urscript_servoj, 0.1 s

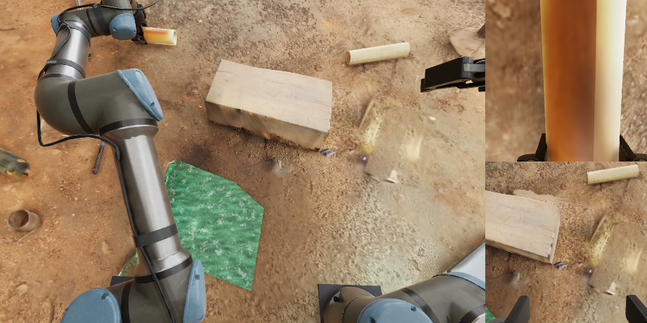R joints -72 -55 -110 -79 83 14, 378 -329 500, 48 1 -88, 3 -100 0, 88. L joints -72 -159 -32 -59 85 -70, 970 429 101, 37 5 -93, 93 -5 37, 57. Camera 82 -8 834, 42 3 -91, 3 -100 -2
servoj([-1.2569, -0.9523, -1.9214, -1.3709, 1.4490, 0.2487]) # right
rq_move(0) # right
servoj([-1.2563, -2.7811, -0.5571, -1.0218, 1.4890, -1.2296]) # left
rq_move(90) # left

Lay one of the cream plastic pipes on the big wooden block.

servoj([-1.2565, -2.7770, -0.5551, -1.0220, 1.4891, -1.2298]) # left
rq_move(204) # left
